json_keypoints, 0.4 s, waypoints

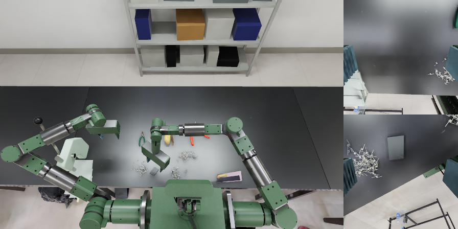R 255 161 112, -14 10 -98, -58 -81 0, 86. L 391 420 182, 0 1 -100, 4 -100 -1, 86. Camera -89 38 1206, 52 3 -85, 2 -100 -2
{"right": {"points": [271.7, 149.1, 230.6, 285.9, 204.2, 112.4, 223.9, 118.2, 112.4]}, "left": {"points": [391.1, 419.9, 301.7, 393.1, 367.5, 181.5, 389.3, 473.5, 182.0]}}

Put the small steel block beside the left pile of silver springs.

{"right": {"points": [277.1, 138.9, 254.8, 292.5, 193.6, 136.7, 229.8, 109.1, 136.3]}, "left": {"points": [390.6, 420.5, 301.8, 392.5, 367.8, 181.7, 389.2, 473.7, 181.9]}}
